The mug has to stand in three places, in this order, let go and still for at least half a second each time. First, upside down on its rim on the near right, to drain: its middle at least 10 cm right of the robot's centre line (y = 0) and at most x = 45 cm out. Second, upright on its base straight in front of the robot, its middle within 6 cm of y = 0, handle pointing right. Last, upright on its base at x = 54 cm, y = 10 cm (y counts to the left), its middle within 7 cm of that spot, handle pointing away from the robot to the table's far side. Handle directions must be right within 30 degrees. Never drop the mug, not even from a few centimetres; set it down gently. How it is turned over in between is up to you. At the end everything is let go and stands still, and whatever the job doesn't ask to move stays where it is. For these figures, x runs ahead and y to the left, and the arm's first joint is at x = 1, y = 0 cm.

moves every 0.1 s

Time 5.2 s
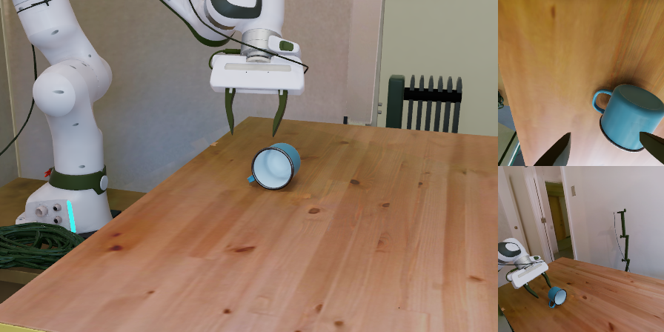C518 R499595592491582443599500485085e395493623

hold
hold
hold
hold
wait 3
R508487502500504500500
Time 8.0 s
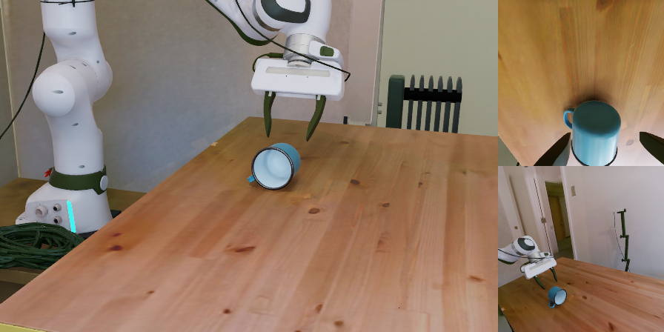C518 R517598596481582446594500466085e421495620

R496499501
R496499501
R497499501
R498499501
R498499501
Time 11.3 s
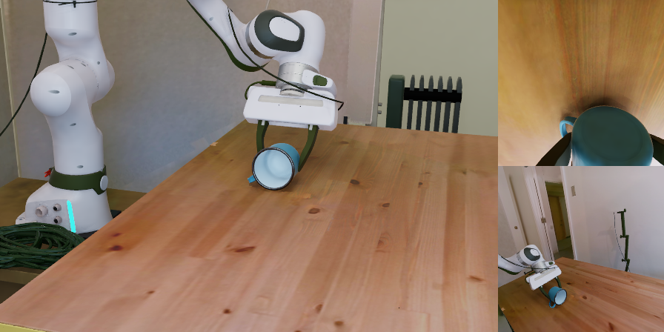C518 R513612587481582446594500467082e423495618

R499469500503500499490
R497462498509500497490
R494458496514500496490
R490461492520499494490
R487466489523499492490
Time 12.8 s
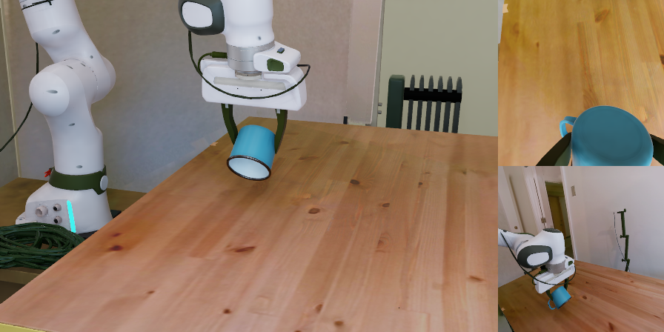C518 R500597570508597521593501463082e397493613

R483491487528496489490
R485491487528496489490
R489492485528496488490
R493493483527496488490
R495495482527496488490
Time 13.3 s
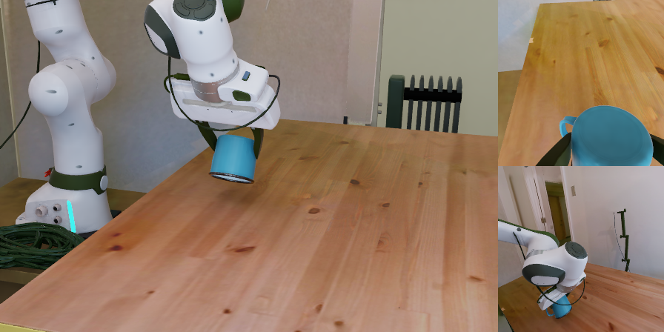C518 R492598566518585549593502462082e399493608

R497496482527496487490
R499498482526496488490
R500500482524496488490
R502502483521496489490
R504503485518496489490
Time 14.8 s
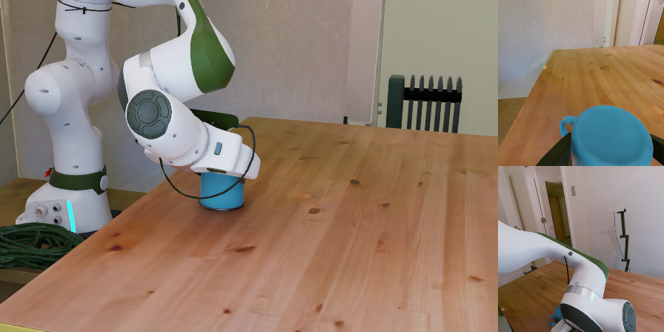C518 R486607558528554579593504464082e427501593

R509501499502498494490
R509503499502498494490
R509504499502498495490
R509506499502499495490
R509506499502498495490
R509506499502498495490
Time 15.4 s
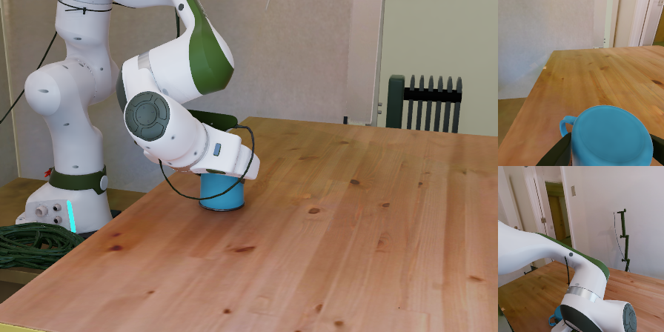C518 R485607558528554579593504464082e427501593

R509505499502498495490
R510505499501498495490
R510505499501498495490
R510505499501498496490
R510505499501498496490
R510505499501498496490
R506503499501499498490
R502501500500500500490
R502501500500500500514
R502501500
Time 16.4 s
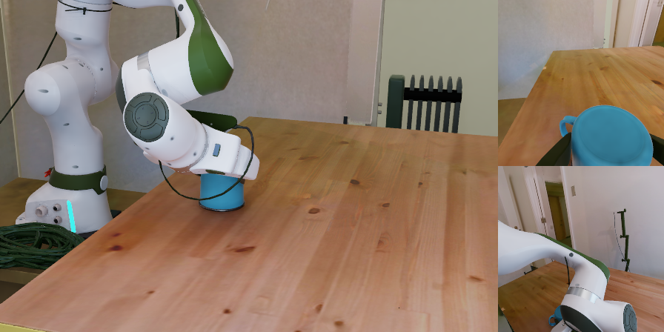C518 R485607557528554579593504464083e427501592

R501500499
R503498500
R499494497
R496491494
R493488488
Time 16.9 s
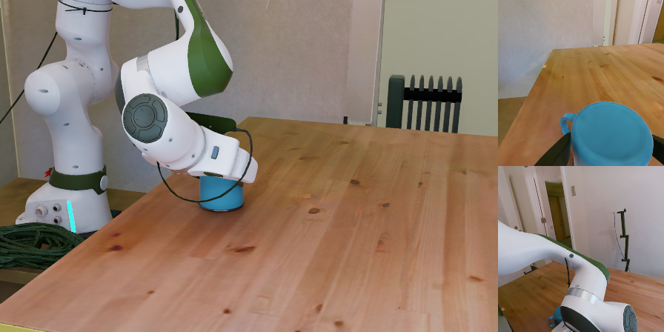C518 R484608557528555579593505463084e427501592

R493485485501499497500
R493483484501499497500
R495483487502498496500
R497484489502497496500
R499485490503497495500
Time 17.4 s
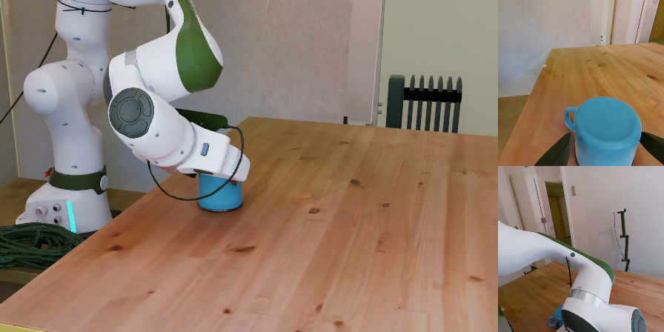C518 R482606552530555578592504462084e426501591

R500487490503497494500
R500488491503497494500
R501489491503497494500
R503489492502497494500
R504489494502497494500
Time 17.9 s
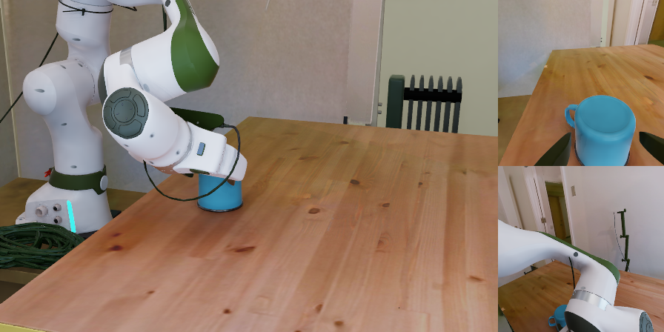C518 R481604550530555578592504462084e427502590

R505490496502497494500
R505490498502497494500
R504490498503497495500
R504490498503497495500
R504490498503497495500
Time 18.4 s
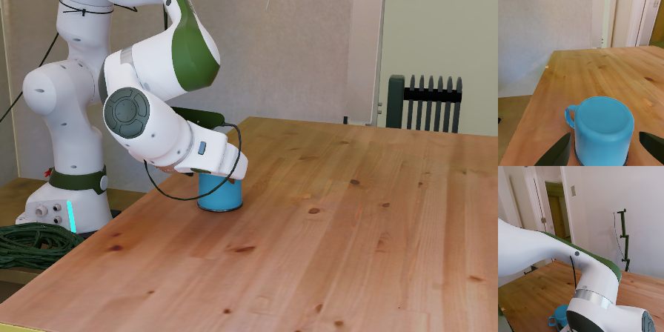C518 R481603549530554579593503463084e428503589

R505493498502498495500
R504496498501499496500
R503498500
R502499501
hold
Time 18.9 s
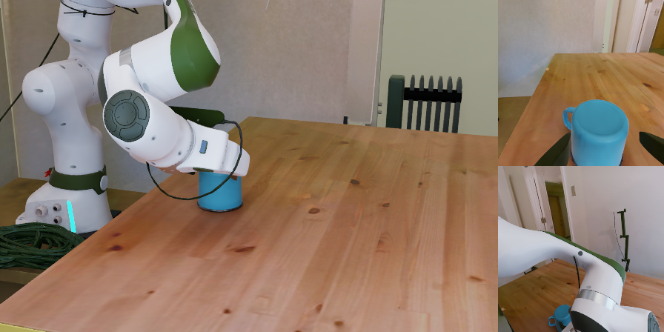C518 R482602548530551580593500465084e429503588

hold
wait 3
R501501506
R502502512
R504505517
R505508521
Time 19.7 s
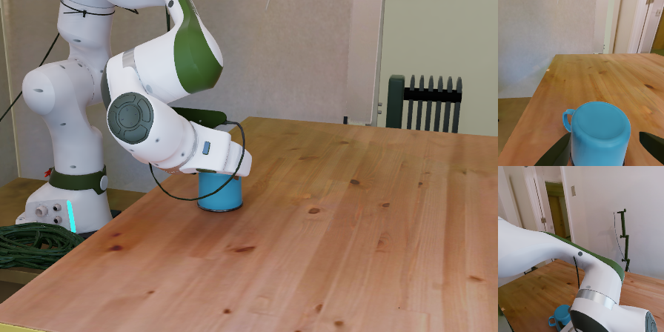C518 R483603550530550581594500465084e429503589

R505510522
R506511522
R505510520
R505508518
R503505513
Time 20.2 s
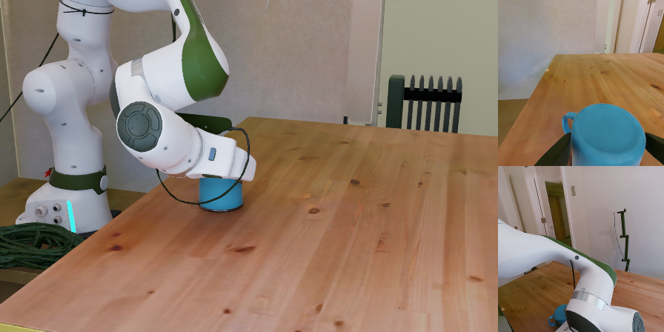C518 R484606556529550582594501466084e429503590

R502502509
R501501506498502500500
R501501505498502500500
R501501505498502500500
R501501505498502500500
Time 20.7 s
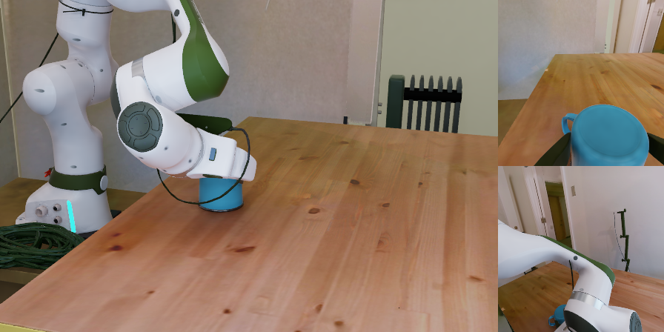C518 R485607557530550581594500465084e428502590

R501501505
R500499504
R500499502499501501482
R500499500499501501482
R499500499500500501486
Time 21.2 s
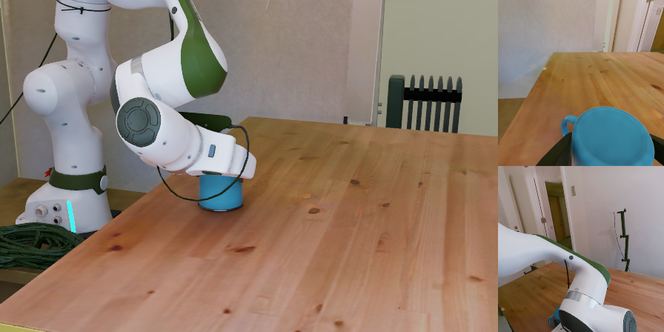C518 R485607558531551580593499464082e426501592

R499500499500500501486
R499500499500500501486
R500489499499499502490
R501479500497499502490
R503474501492498504490
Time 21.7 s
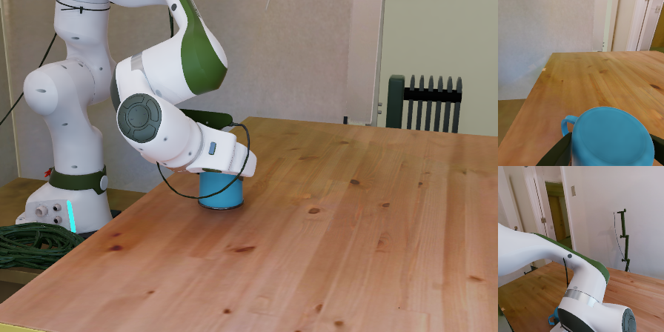C518 R485605558531553579593501464082e424500593

R505472502487497505490
R508474504481496507490
R510478508477495508490
R513482513475495508490
R515485516474495508490
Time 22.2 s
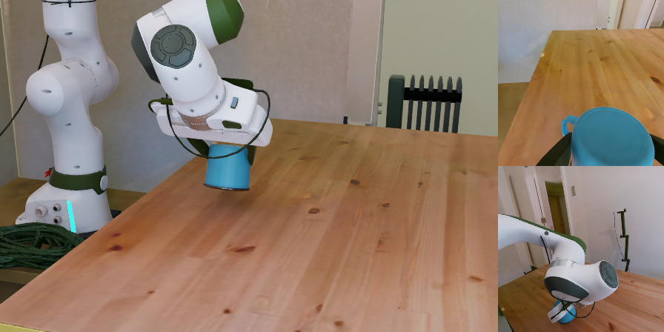C518 R489598558522571567594501467082e414495601

R516488516474495508490
R516490515473496508490
R516493513473496508490
R516495512473496508490
R517498511473495508490
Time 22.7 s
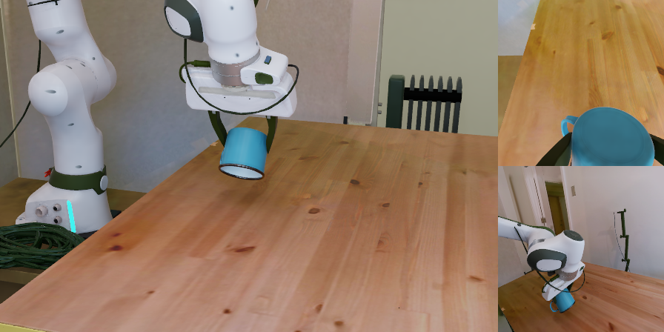C518 R497595564510592537596501472082e402493609

R518500510473495508490
R519502509472495508490
R520503508472495507490
R520505507472495507490
R520506507472495507490
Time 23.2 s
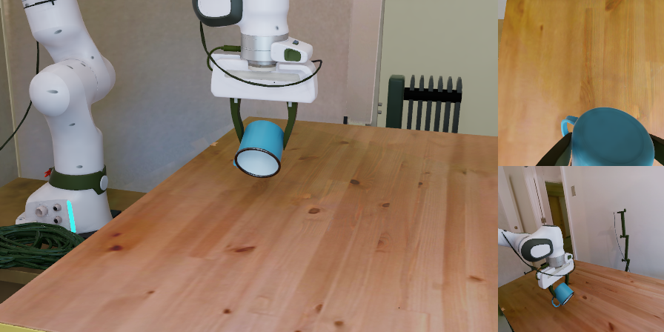C518 R505595569500600503597501477082e401493614

R520508506472495507490
R521509505472495507490
R522512504473495507490
R523515503473495507490
R522518502474495506490
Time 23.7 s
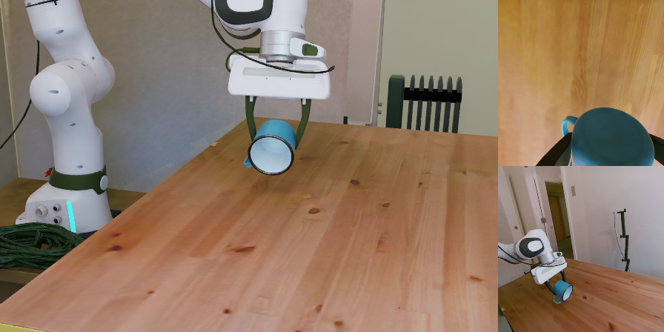C518 R511597574493595468598501482082e405493617

R522520501476496506490
R520521500479496505490
R518522499482497505490
R515522497486498504490
R512521495490499504490
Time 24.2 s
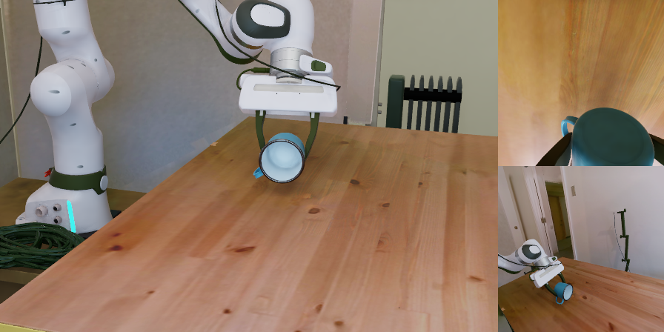C518 R515605576492585448599500485082e414493617

R510515494493499504490
R509513493495499503490
R509511493496499502490
R509509494497499502490
R509509495498499502490
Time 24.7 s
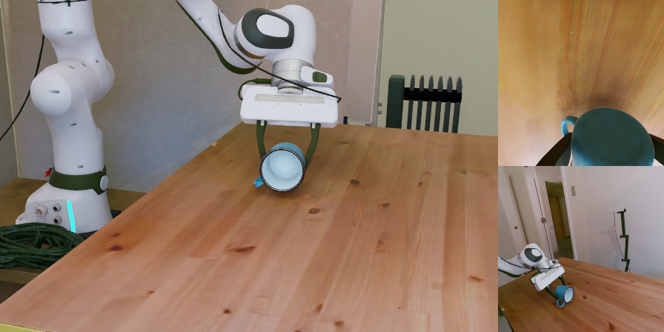C518 R515609576491583445599501485082e418494616

R509509495
R509508495
R509508494
R509507494
R509507494
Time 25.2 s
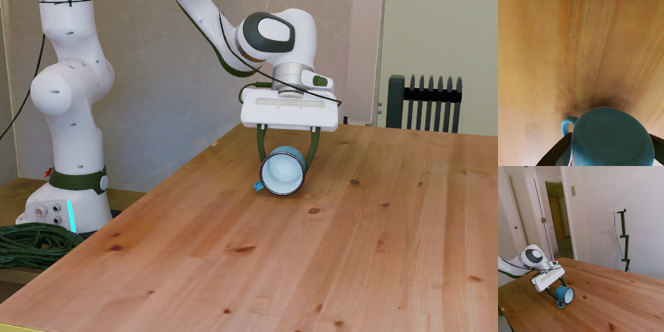C518 R515611576491583445599501485082e419494616

R509507494
R508508494
R508507494
R508506494
R508506494
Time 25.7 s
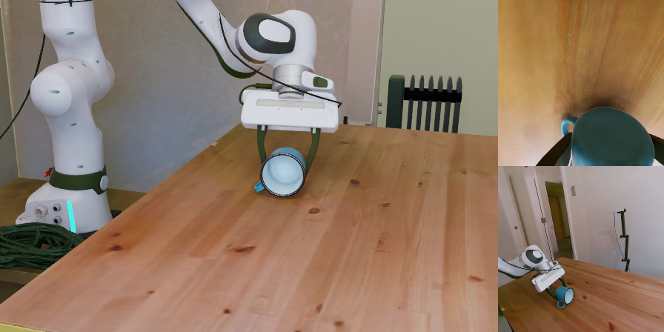C518 R516612576491583444599501485082e420495616

R508507494
R507506495
R505506496
R503506497
R502506498
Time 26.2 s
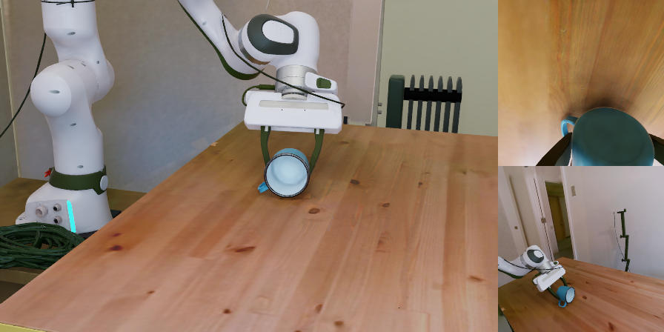C518 R517612575491582443599501486082e422495616

R501506498
R500506499
R499506499
R498506500
R498506500
R499503500
R500501500
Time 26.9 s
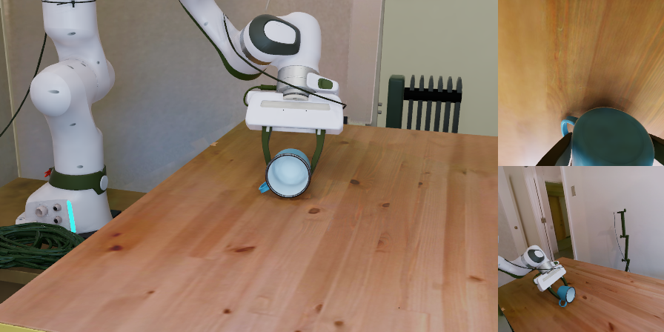C518 R518612575491582443599502486082e422495616

R500501500500500500514
hold
R499500501
R500497501
R499488505
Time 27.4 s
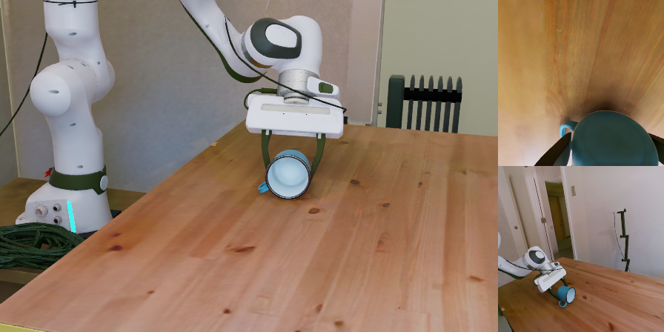C518 R518614575490582443599502486084e423496615

R498482508
R497474514
R495467519
R494460522504501500500
R495456523508501500500
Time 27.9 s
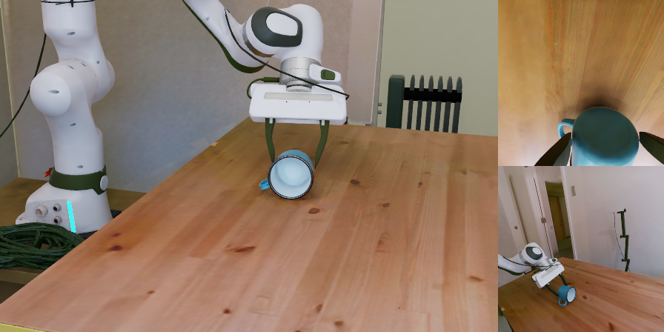C518 R520608578492582443599500486084e421495616

R494457516515500500500
R494460509520499499500
R491469500524499499500
R489478493525499498500
R490485490526498498500
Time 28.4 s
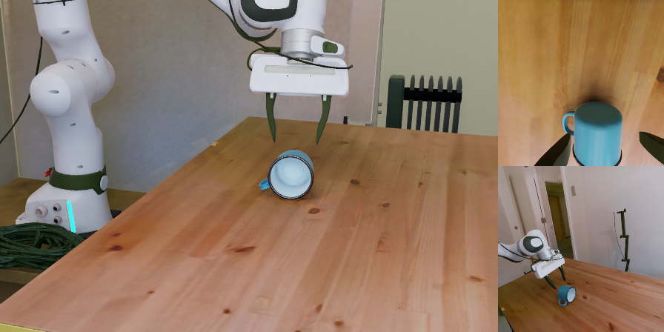C518 R520596580494594466599501484084e413493617

R492490490527498497500
R494492491527497496500
R495493492527497495500
R496494493527497494500
R496495493527497494500
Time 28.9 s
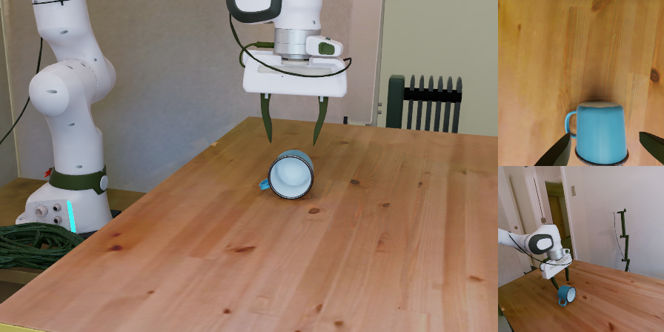C518 R518595574499600497598501483084e411493613

R497497494527497495500
R497498495528496496500
R499499495528496496500
R500500495528496495500
R501500495528496495500
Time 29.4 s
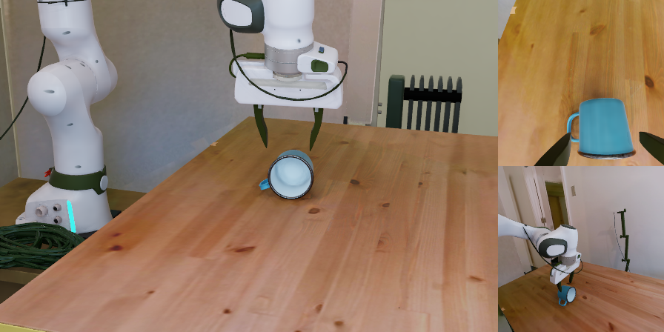C518 R516596569504596529598501482084e416494609

R502500495528496494500
R504498499521496495500
R505500501518496495500
R505500505517495495500
R505498508516495495500
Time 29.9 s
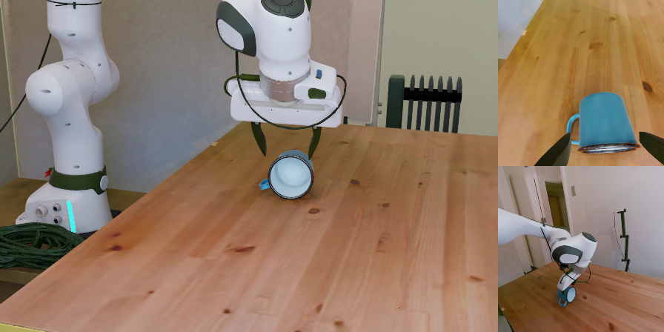C518 R516599566507587550598503482084e424497603

R504499508513496495500
R504499508511496496500
R504498511510496496500
R504496511509496496500
R503494510507497496500
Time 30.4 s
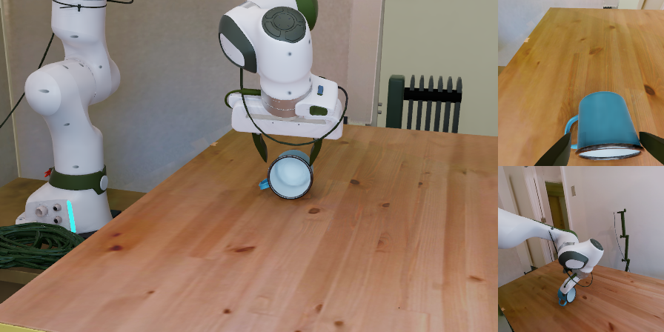C518 R516602567507582557598504483084e428499600

R502491508506497495500
R502490508505497495500
R501489508504497496500
R501489508504497496500
R501490507503497497500
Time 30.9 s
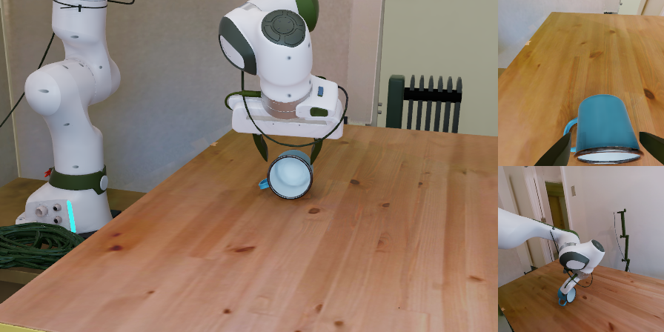C518 R517601567508580560599502485084e429500600

R501493505502498497500
R500496504
R500498503
R499499502
R499499502
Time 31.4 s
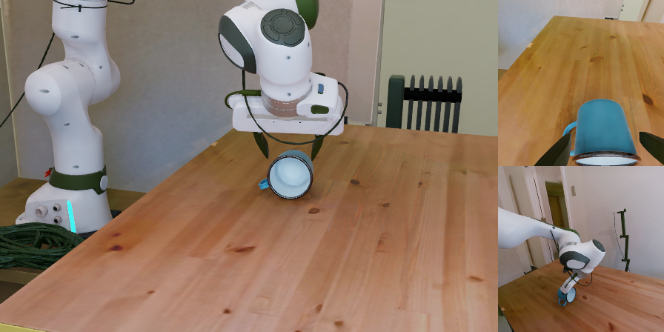C518 R517600568508579561599500486084e429500600

R499499502
R499499501
R498500501
R498501501
R498501501
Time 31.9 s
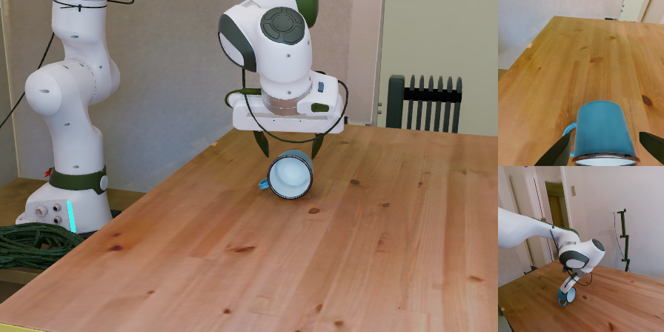C518 R517599568509579561599500486084e428499600

R498501501
hold
hold
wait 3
R504507504500503501500
R508512508500504501500
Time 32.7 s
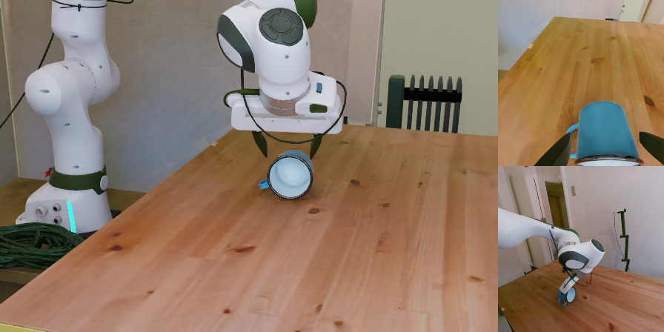C518 R517600569509579561599500486084e428499600

R509520514500504500500
R510526519499503500500
R508526519
R506523517
R505518512
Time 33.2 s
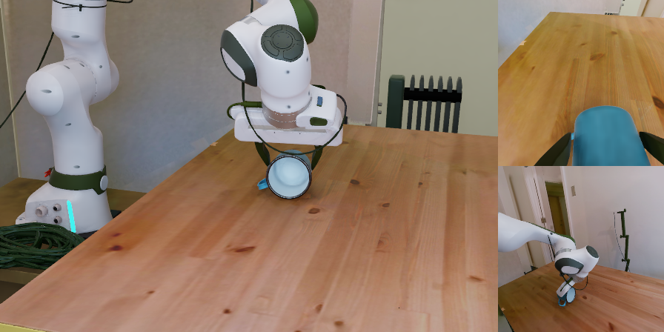C518 R518608576509579561599501484084e429499601

R505514508
R505509503
R506505501
R506503500
R507502500
R506503500
R506503500
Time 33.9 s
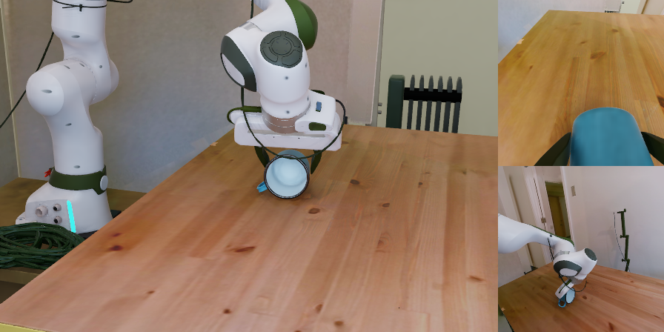C518 R518610577509579560599501484084e429499602

R505503499
R504502499
R502502498500501500482
R501502498501501500482
R500502498501501500486
